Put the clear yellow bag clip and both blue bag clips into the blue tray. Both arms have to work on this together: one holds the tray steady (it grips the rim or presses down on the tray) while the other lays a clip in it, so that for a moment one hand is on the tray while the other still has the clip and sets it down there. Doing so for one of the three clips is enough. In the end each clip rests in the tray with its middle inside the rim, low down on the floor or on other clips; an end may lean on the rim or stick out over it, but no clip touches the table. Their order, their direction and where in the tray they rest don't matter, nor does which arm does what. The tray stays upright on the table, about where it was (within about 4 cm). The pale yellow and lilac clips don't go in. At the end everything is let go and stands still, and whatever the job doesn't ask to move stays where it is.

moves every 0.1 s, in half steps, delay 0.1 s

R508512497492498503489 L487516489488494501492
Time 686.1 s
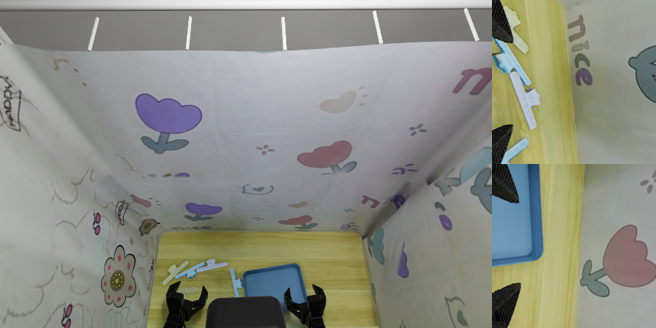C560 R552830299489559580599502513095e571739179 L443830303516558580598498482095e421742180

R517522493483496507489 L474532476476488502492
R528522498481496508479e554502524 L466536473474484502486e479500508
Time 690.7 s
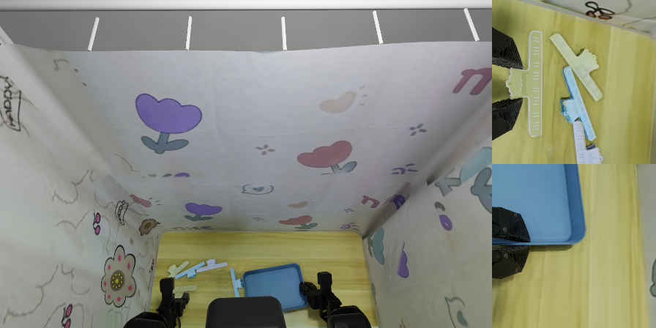C560 R559858302472582551596522516002e583751203 L425850290496591542600500509035e412749193

L500488500
L500494498e488496501
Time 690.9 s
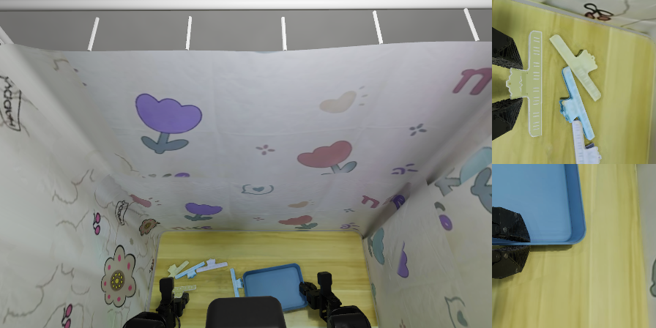C560 R559858302472582551596522516002e583751203 L425849290496591542600500509035e411748193

Le488496503
hold
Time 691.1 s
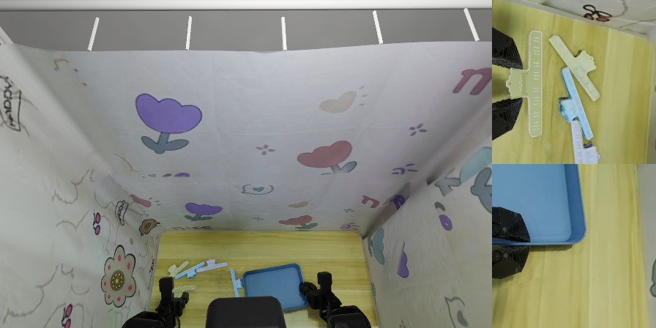C560 R559858302472582551596522517002e583751203 L425848290496591542600500509035e411748193

L500502496
hold
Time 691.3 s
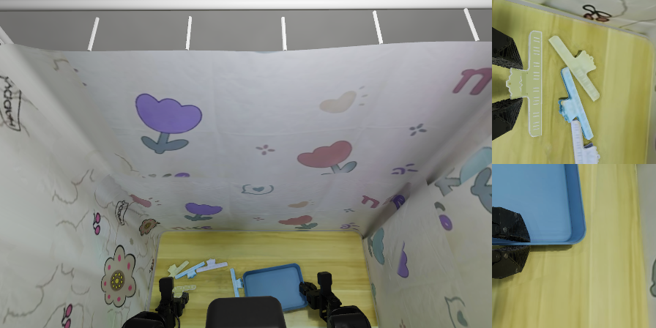C560 R559858302472582551596522517002e583751203 L425848290496591542600500509035e410748193

hold
hold
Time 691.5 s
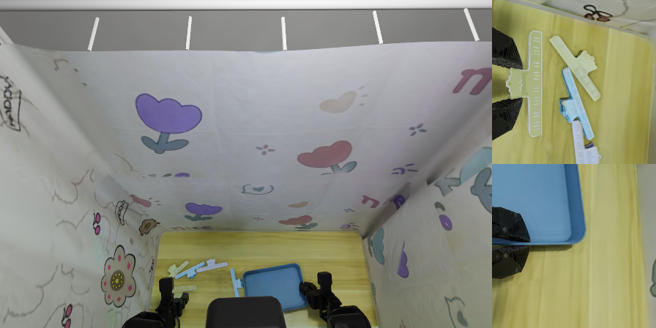C560 R559858302472582551596522517002e583751203 L425848290496591542600500509035e410748193

hold
L532500500500510500490
L562498499500522500490
L552496504500516500490
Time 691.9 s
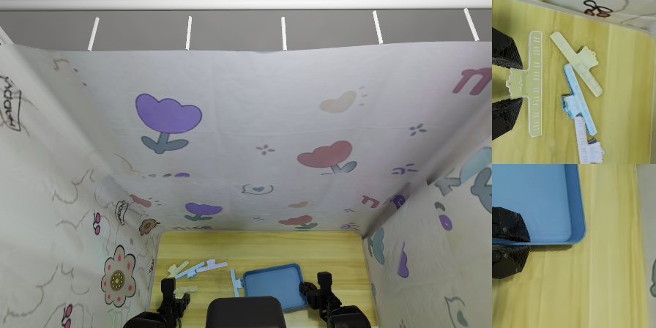C560 R559858302472582551596522517002e583751203 L429848289498591541600500505035e410748194

L549496506500514500490
L563496505502516500490
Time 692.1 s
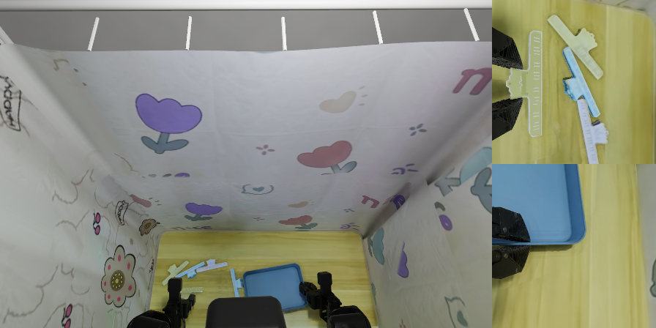C560 R559858302472582551596522517002e583751203 L434848289500591541600500499035e409748195

L573496504502518500490
L572496502500518500490
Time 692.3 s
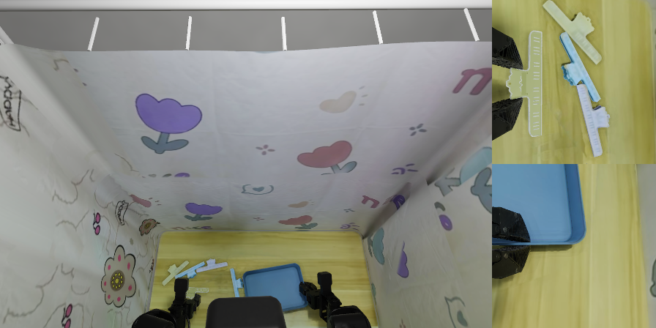C560 R559858302472582551596522517002e583751203 L440848289502591541600501493035e410749196

L575494504500520500490
L573494506502520498490
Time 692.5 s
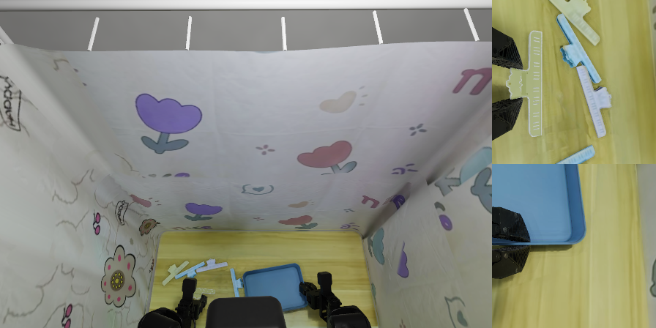C560 R559858302472582551596522517002e583751203 L447848289505591541599501487035e410751198

L573494506502518498490
L573496504500518500490
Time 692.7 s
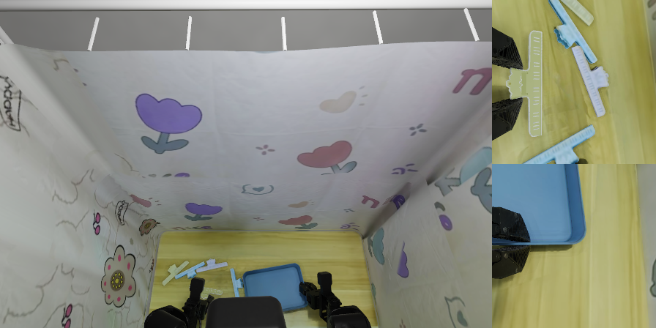C560 R559858302472582551596522517002e583751203 L454848289508591541598500480035e411752200

L573496504500518500490
L575496506502518500490
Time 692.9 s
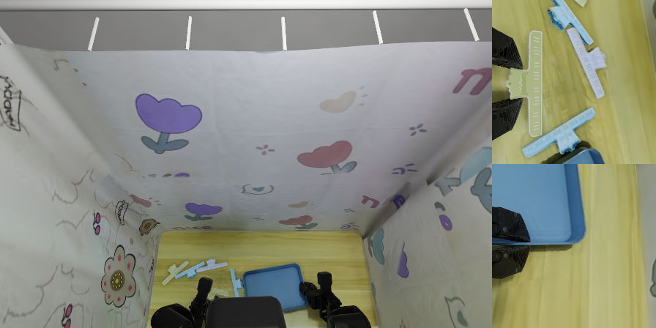C560 R559858302472582551596522517002e583751203 L462848289510591540596500474035e412754203

L575496506502520500490
L573496504500520498490
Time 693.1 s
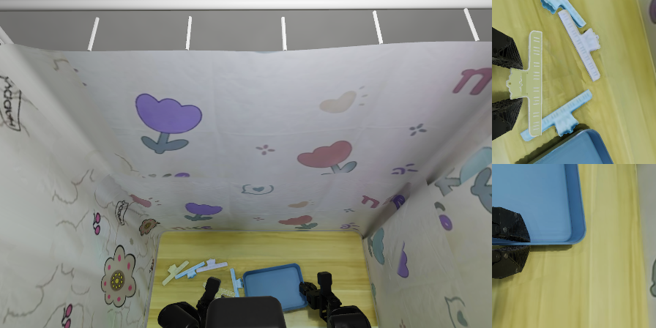C560 R559858302472582551596522517002e583751203 L469848289513591539595501467035e414756206

L573494506502518498490
L575494506502518500490
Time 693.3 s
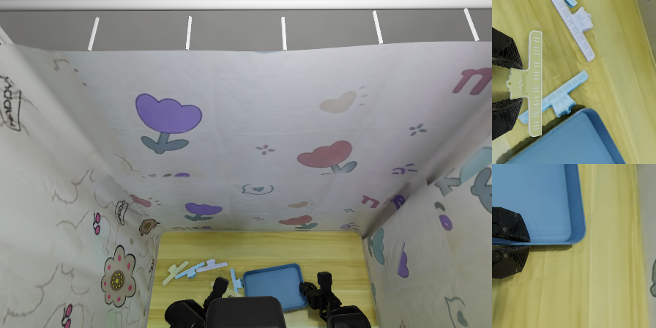C560 R559858302472582551596522517002e583751203 L476847289516591538592500461035e416758209

L572496502500518500490
L573494506500518500490
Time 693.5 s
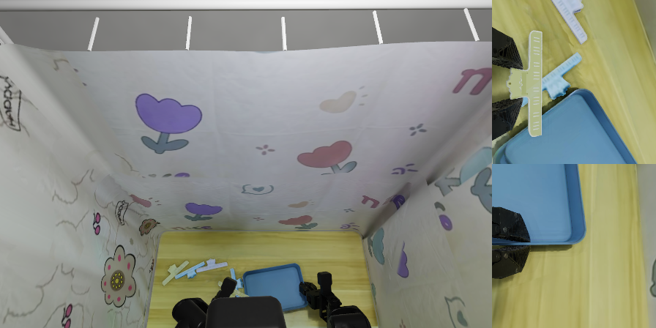C560 R559858302472582551596522517002e583751203 L483847289518591537589500455035e418759212

L575496506502518500490
L573494506502518498490
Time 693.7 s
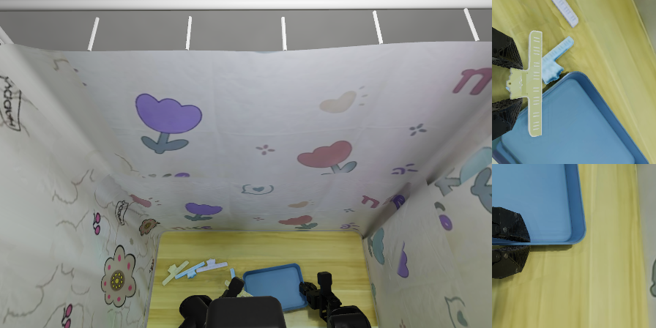C560 R559858302472582551596522517002e583751203 L490847289520591536586500450035e421761215

L570496503500520500490
L573494506502520500490
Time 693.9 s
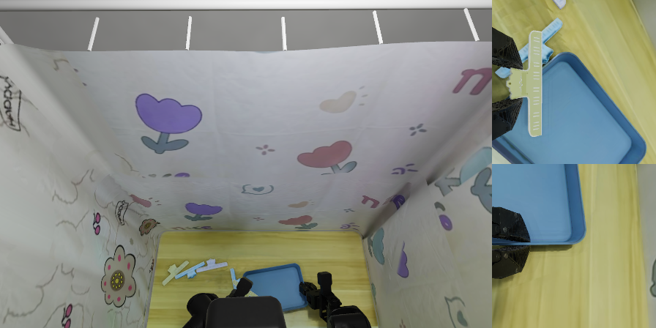C560 R559858302472582551596522517002e583751203 L497847288523591534583500444035e424763219

L575494506502518498490
L571498505500518500490
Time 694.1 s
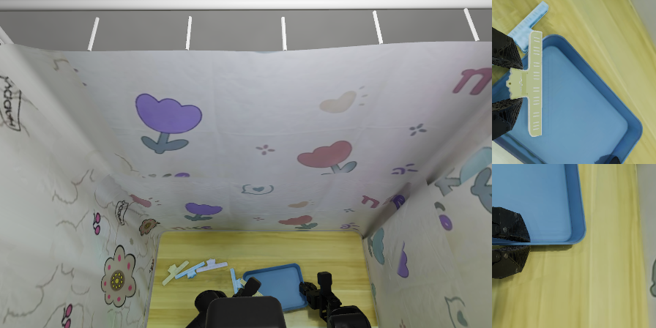C560 R559858302472582551596522517002e583751203 L505847288526591533579500439035e427764223

L573500504500518500490
L571498507502518500490e531504558
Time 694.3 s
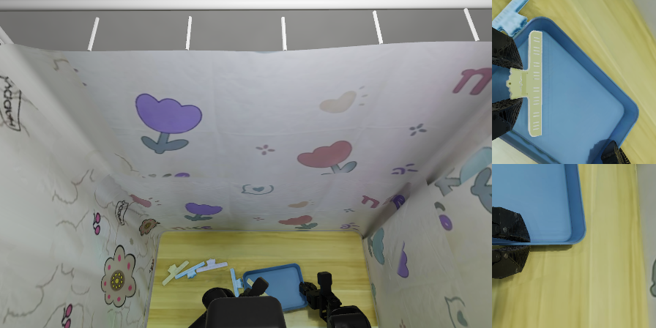C560 R559858302472582551596522517002e583751203 L512847288528591531575499434035e431765227

L557518506502520500490e517502561
L541532511504520500490
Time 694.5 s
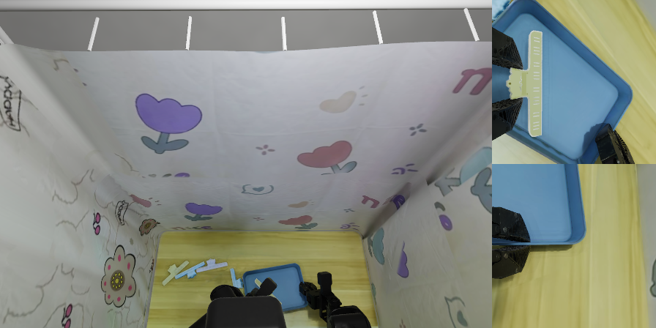C560 R559858302472582551596522517002e583751203 L519848288530591528570499429036e434765232

L529534508502516502490
L520520504500510502490
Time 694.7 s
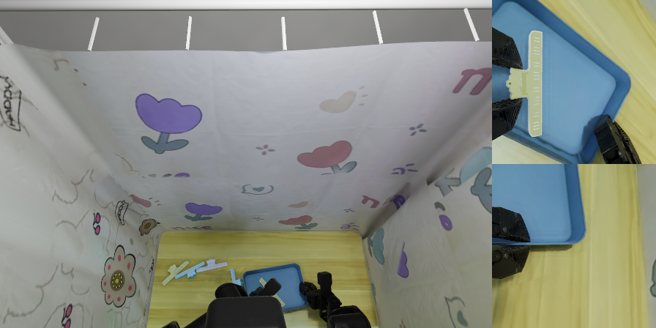C560 R559858302472582551596522517002e583751203 L522851288532591527566499424036e435765237

L511518507
L504520506e500498520
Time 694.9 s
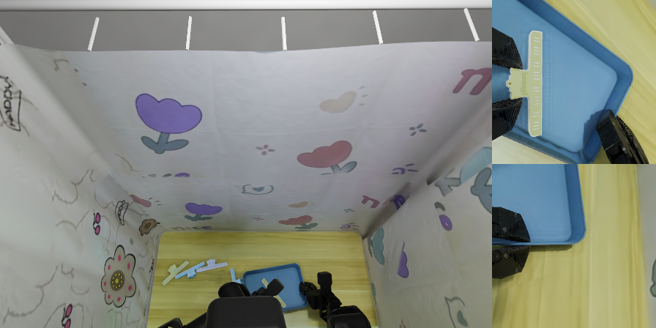C560 R559858302472582551596522517002e583751203 L524854288532591526563500423036e436765239

L502522502e497498518
L498518506
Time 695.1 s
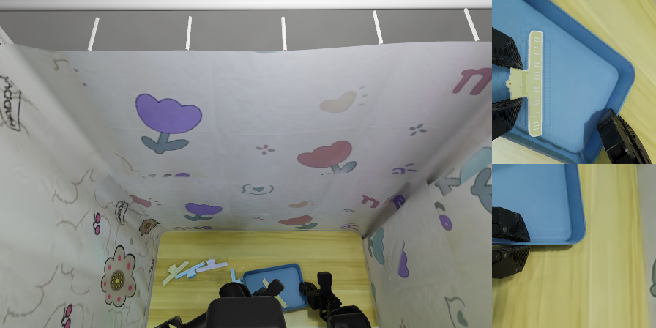C560 R559858302472582551596522517002e583751203 L525856288532591526563499423036e436765241

L498514504
L502508504
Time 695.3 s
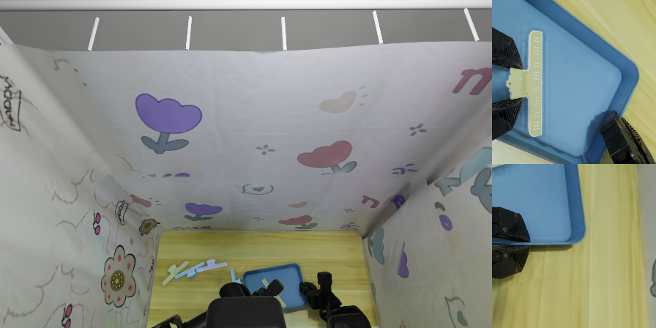C560 R559858302472582551596522517002e583751203 L524858288532591526563500423036e436765242

L502508506
L504508506
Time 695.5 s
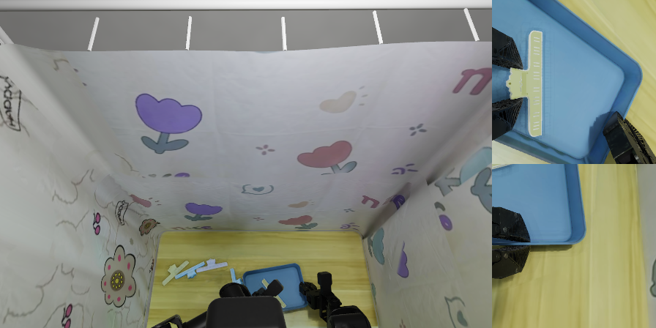C560 R559858302472582551596522517002e583751203 L524859288532591526563500423036e437765242

L502512504e497498516
L502506502e495496518
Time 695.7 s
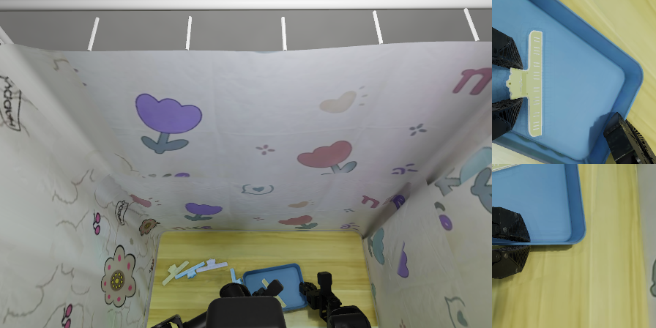C560 R559858302472582551596522516002e583751203 L525860289532591526564500423036e437765242

L496506502
L492506501
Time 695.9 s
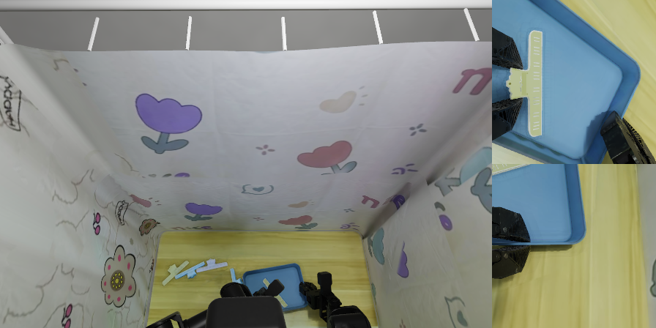C560 R559858302472582551596522516002e583751203 L525860289533591526563499423035e436764244

L492506501
L492506501
